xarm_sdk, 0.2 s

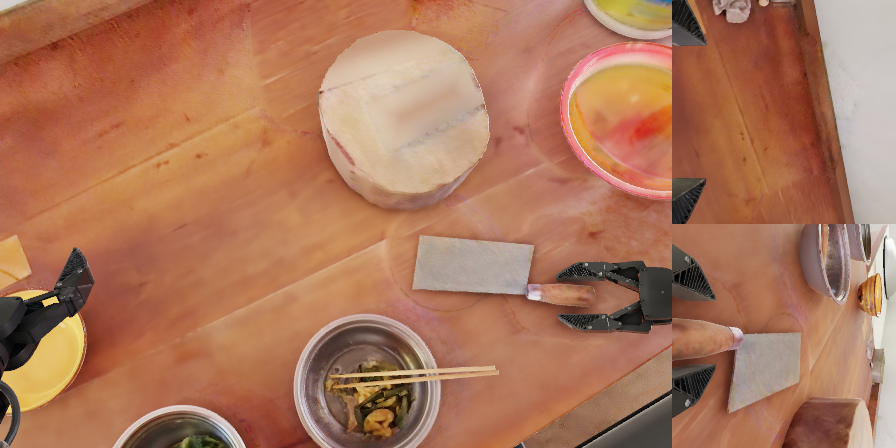R 230 -317 20, 41 80 -44, 89 -45 0, 58. L 480 337 271, 78 -22 -59, -26 -97 2, 108. Camera 178 85 893, 31 -12 -94, -37 -93 0
right.set_servo_cartesian([230.0, -317.0, 20.0, 179.9, -64.0, 63.3])
right.set_gripper_position(455)
left.set_servo_cartesian([480.2, 336.6, 270.8, 178.3, -54.0, -13.7])
left.set_gripper_position(850)

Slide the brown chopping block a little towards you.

right.set_servo_cartesian([230.5, -317.1, 50.2, 179.7, -64.0, 63.4])
right.set_gripper_position(458)
left.set_servo_cartesian([482.0, 321.9, 264.0, 180.4, -53.5, -18.0])
left.set_gripper_position(792)
